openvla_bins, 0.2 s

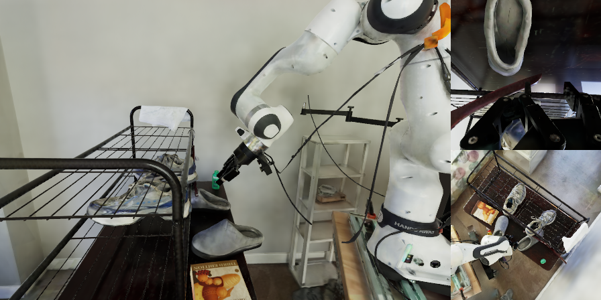R -22 110 830, -67 69 27, 0 37 -93, 48. Camera 510, 5 -96 -27

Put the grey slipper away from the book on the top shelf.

133 130 150 132 141 124 140
